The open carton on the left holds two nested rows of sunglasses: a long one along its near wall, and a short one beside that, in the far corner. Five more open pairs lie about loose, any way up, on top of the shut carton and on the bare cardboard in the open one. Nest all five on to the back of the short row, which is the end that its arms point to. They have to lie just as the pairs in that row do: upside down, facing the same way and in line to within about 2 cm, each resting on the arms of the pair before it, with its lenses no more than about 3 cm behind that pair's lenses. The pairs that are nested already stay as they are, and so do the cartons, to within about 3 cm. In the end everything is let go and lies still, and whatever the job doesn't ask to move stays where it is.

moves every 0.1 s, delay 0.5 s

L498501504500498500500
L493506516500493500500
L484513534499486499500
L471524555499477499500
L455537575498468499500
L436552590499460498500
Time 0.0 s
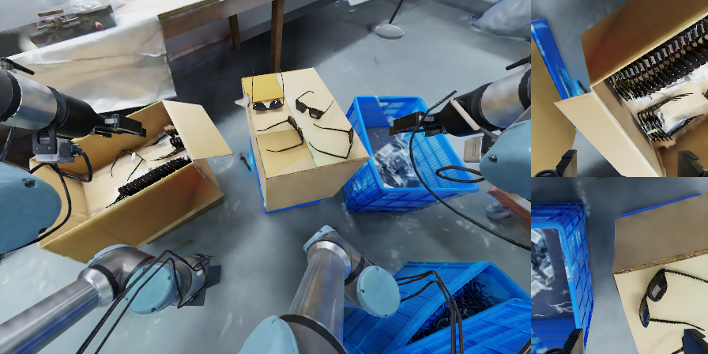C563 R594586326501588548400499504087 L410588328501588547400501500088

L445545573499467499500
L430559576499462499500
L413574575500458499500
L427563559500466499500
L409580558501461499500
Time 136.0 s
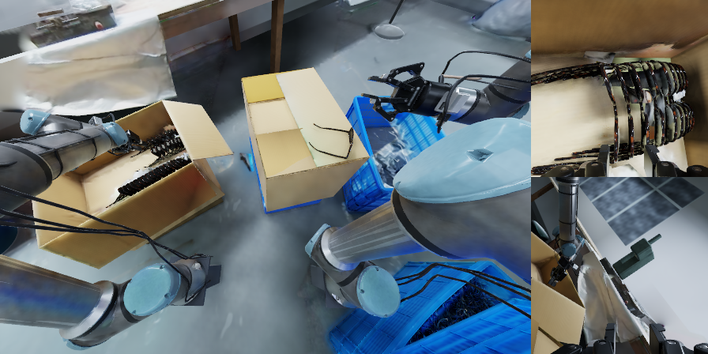C563 R568571353405498530518417552034 L355661373536586537581452533034

L473376473502500497500
L479398475502500497500
L483401471502500497500
L489422474
L493444481
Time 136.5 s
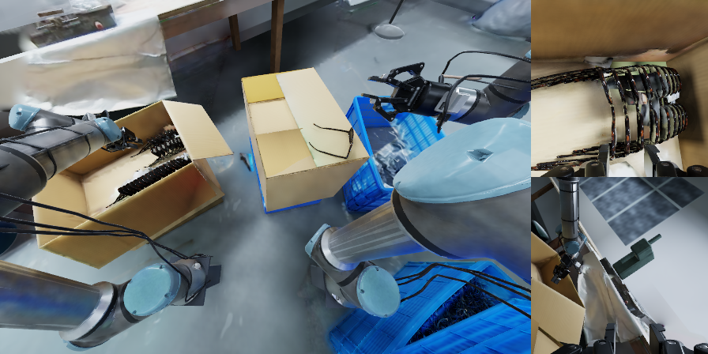C563 R568571353405498530518417552034 L354656372536586536581452533035

L496465487
L498481493
L499491496
L499496498
hold
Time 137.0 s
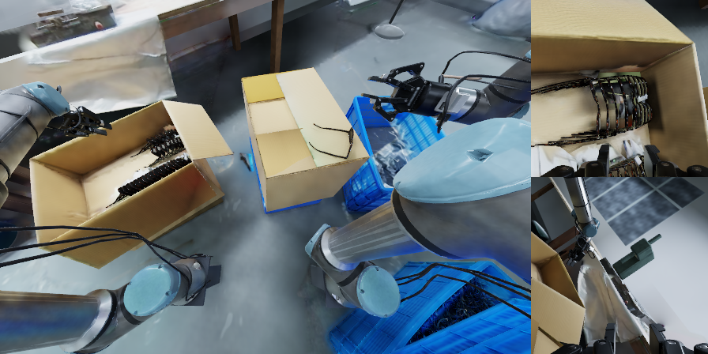C563 R568571353405498530518417552034 L347623365538584538580449532035

hold
hold
hold
hold
R499501498
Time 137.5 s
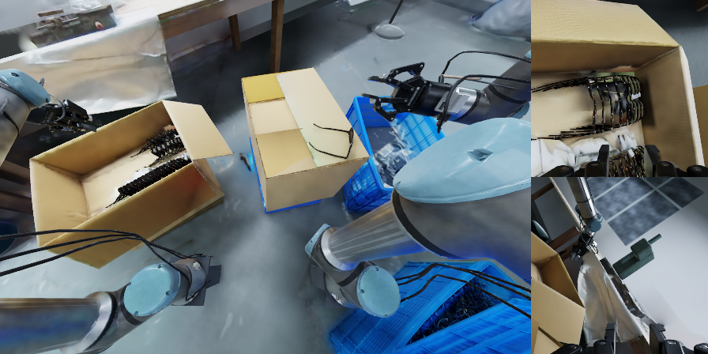C563 R568571353405498530518417552034 L346616362539584539579448532035

R497502495502499497500
R494504489505497494500
R491507482508495489500
R488511475511492485500
R487516468514490480500
R486521464516489475500
R488526460518488470500
R492531460519487466500
R497536460520487462500
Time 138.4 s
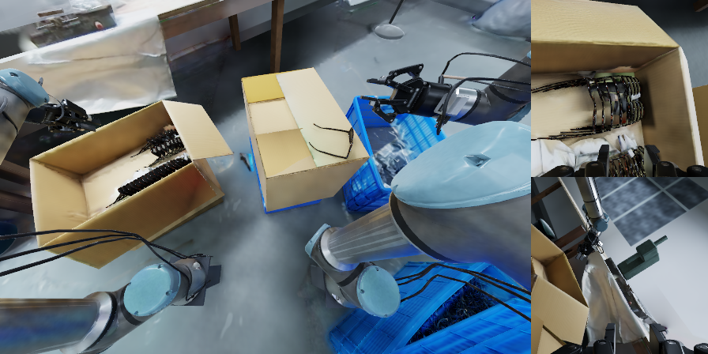C563 R566572351404501528513414550034 L346616362539584539579448532035

R504539463520487458500
R512540467520488455500
R521538472520490452500
R529535477519492451500
R537529482519495450500
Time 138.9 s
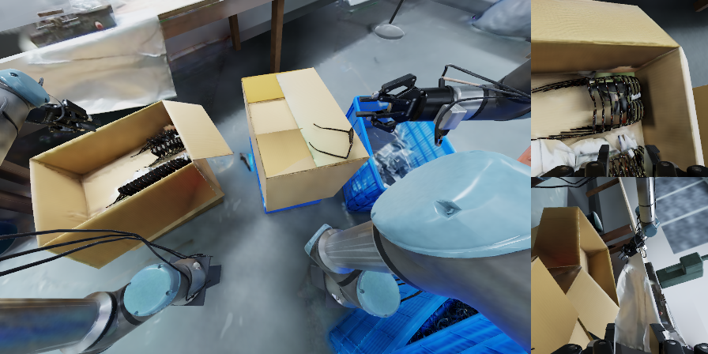C563 R563578342404520519488408536034 L346616362539584539579448532035

R543521487518497450500
R548512491518500450500
R550503494518502452500
R551494496517504454500
R549486496517506457500
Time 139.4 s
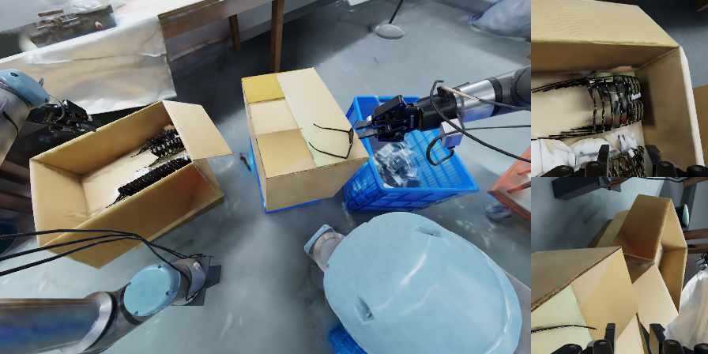C563 R566590331422561516440421511034 L346616362539584539579448532035

R545481497516507461500
R540478496514507466500
R533477496513507472500
R526479497510506478500
R519483497508504484500
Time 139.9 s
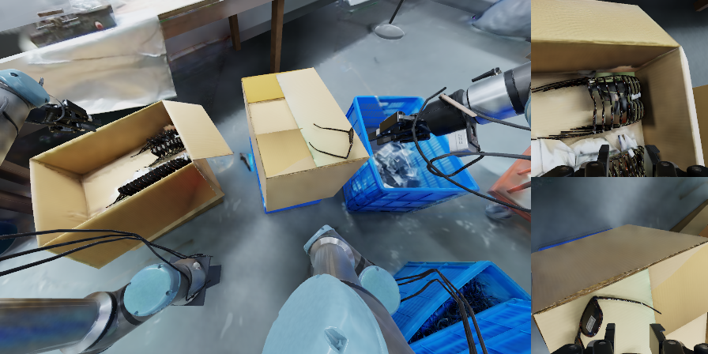C563 R580594328461587530409459499034 L346616362539584539579448532035

R512489498505503490500
R507493499503502494500
R504497499501501497500
R502499500
hold
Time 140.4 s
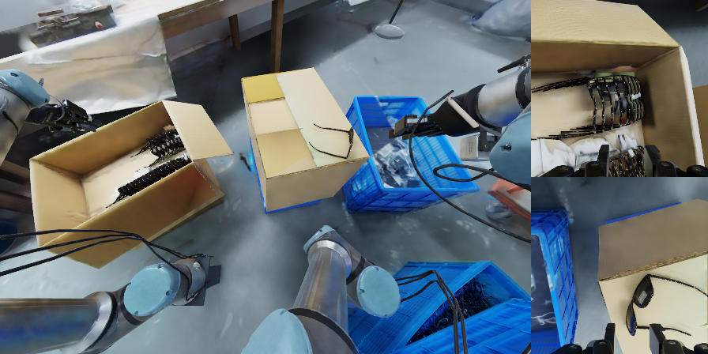C563 R591589327492590544400491501034 L346616362539584539579448532035

hold
hold
L507500506499501500500
L527500521498504501500
L556499542496509502500
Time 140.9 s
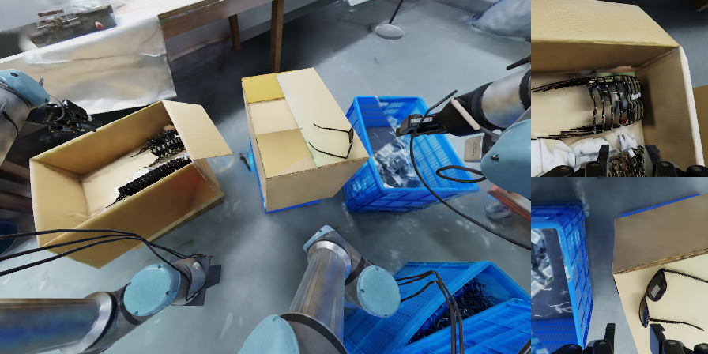C563 R594586326501588548400499504034 L346616362539584539579448532035

L590499561493514503500
L621498573492517504500
L602498559493514504500
L616498558493515504500
L621498552494515505500
L596498539495512504500
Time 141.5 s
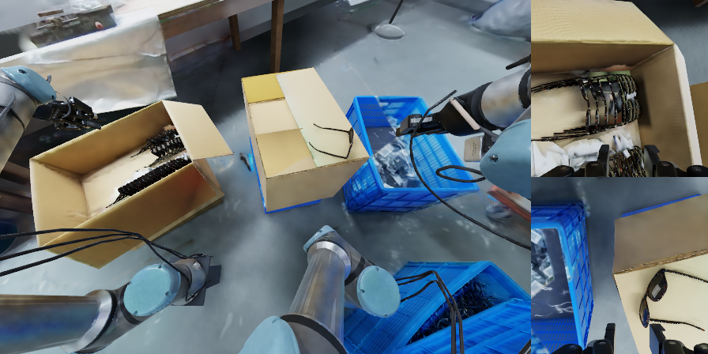C563 R594586326501588547400499504034 L352616367540584536581449530035

L594498533496512504500
L575498524497509503500
L553499516498506502500
L534500510498504502500
L518500505
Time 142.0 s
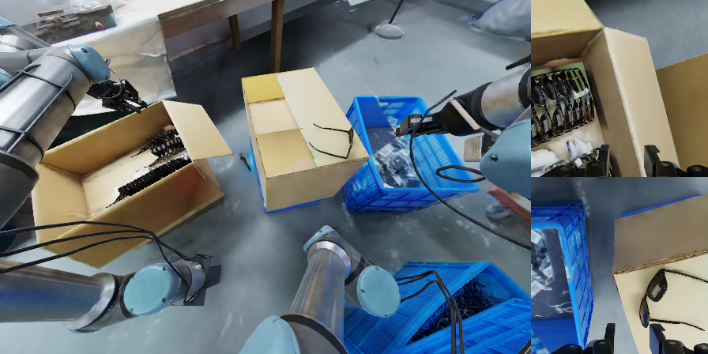C563 R594586326501588547400499504034 L385615385541588523587455520035

L509500502
L504500501
hold
hold
hold
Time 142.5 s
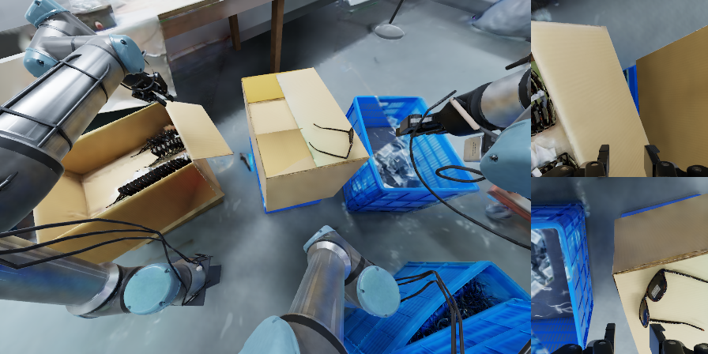C563 R594586326501588547400499504034 L405615392540590517589458514035

L505501502
L522500505500502501500
L548499510499505502500
L580498514498509503500
L614496515497513505500
L646495511497516507500
L621496507498513506500
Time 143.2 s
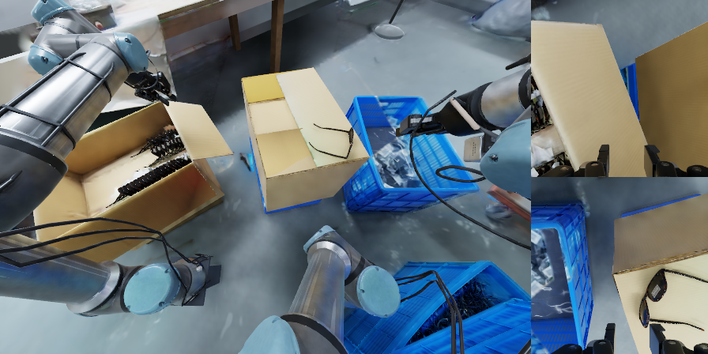C563 R594586326501588547400499504034 L408615393539591516590459513035

L641495499498515507500
L605497496499511505500
L632495486499514506500
L601496487499510504500
L632495474500513506500
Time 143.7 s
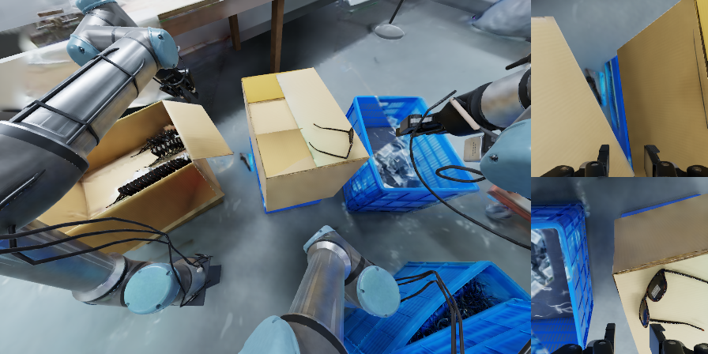C563 R594586326501588547400499504034 L429614397537592511592462507035

L602496478500510504500
L632495462501514506500
L602496468501511505500
L629494450502514506500
L598495459501510504500
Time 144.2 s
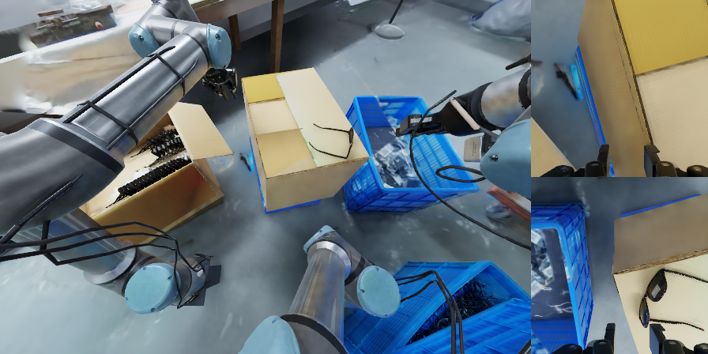C563 R594586326501588547400499504034 L468613396532594504594468494035

L622494440502513505500
L592495452502510504500
L611494434503512504500
L620493419503513504500
L597495432503511503500
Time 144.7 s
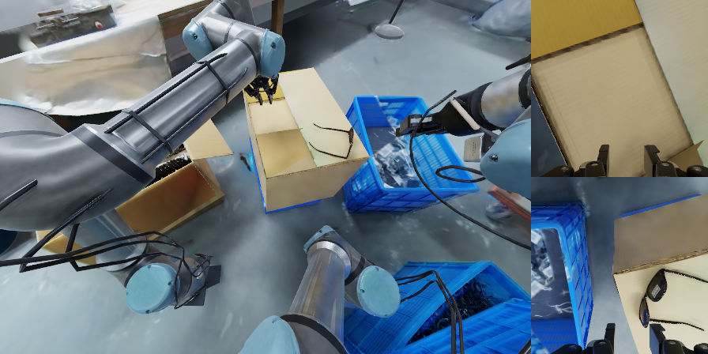C563 R594586326501588547400499504034 L506611386527596501595474481035

L599494423503511503500
L591494422503511503500
L582495424503510503500
L565496437503508502500
L543497456502506501500
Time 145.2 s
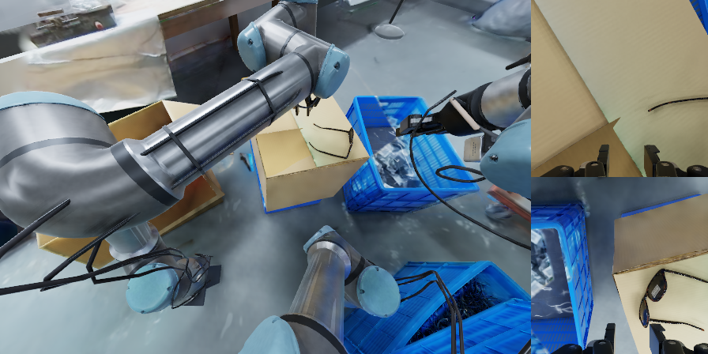C563 R594586326501588547400499504034 L539610368522597500592479468035

L525498474501503501500
L512499487
L505499494
L502500498
hold
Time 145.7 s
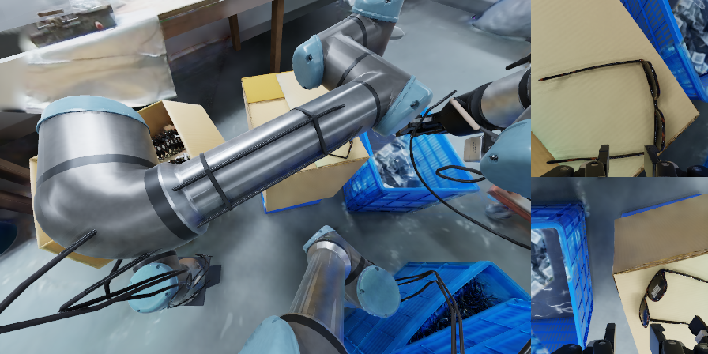C563 R594586326501588547400499504034 L566608346519598501589483458035

hold
hold
hold
L509516503
L526545507501500499500
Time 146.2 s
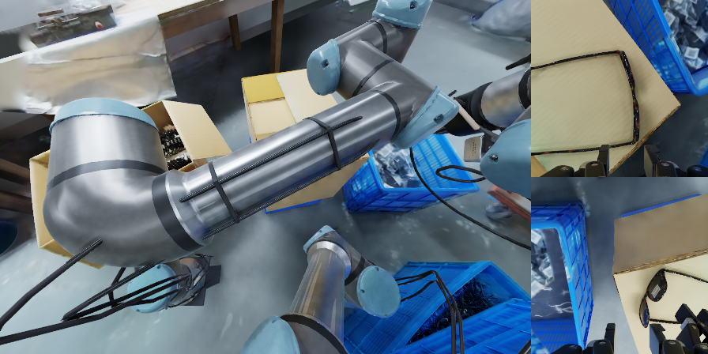C563 R594586326501588547400499504034 L570608341519598501588484456035

L534561508
L530555506
L521540504
L511523502
L505512501
L502505500
hold
L498497500
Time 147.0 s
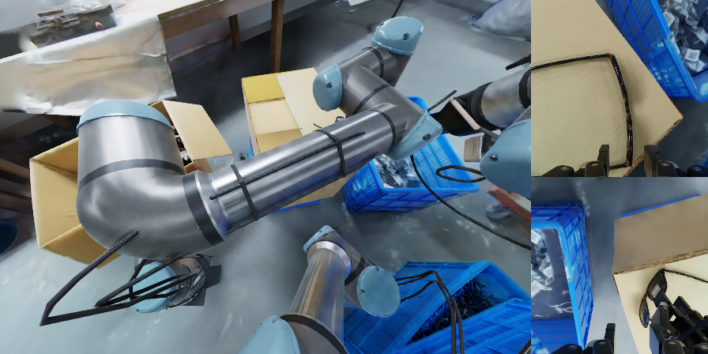C563 R594586326501588547400499504034 L576617343519598502588483456035

L498496500
L498495500
L498495500
L499495500
L499496500
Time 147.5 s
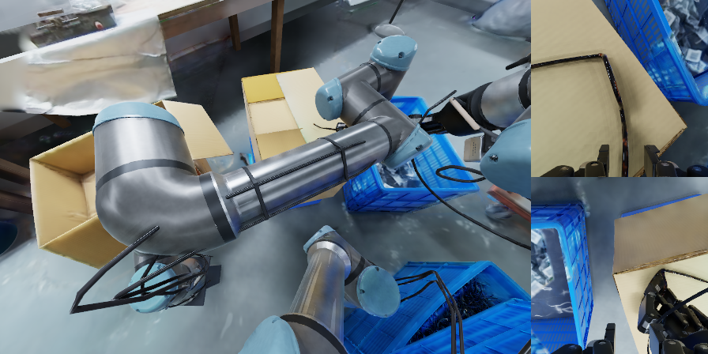C563 R594586326501588547400499504034 L580624343520598502588483456035

L500498500
hold
hold
hold
hold
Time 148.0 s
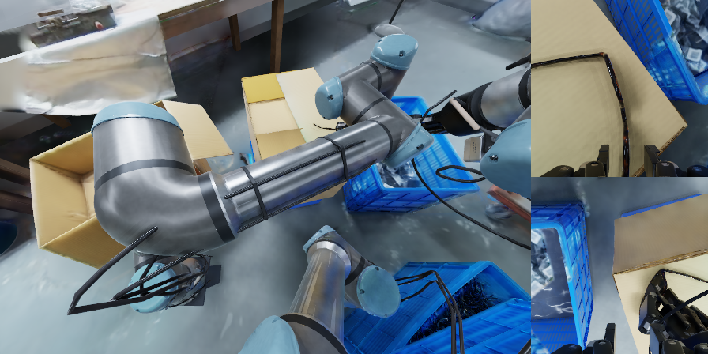C563 R594586326501588547400499504034 L579623343519598502588483456035

L501501500500500500466
L500501500500500500466
L500501500500500500466
hold
L500502500499500500476
L500502500499500500490
